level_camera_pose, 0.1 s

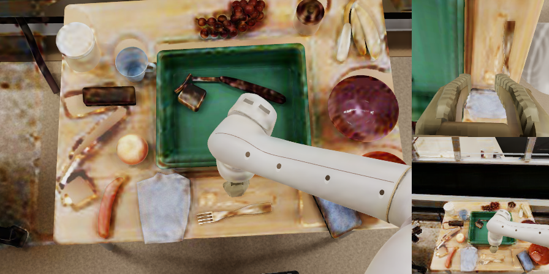R 59 1222 276, 0 100 0, 13 0 -99, 41. Camera 1323, 0 96 28, 100 0 0
R515805319500600500513500401041

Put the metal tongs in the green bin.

R515806315500600500513500401042
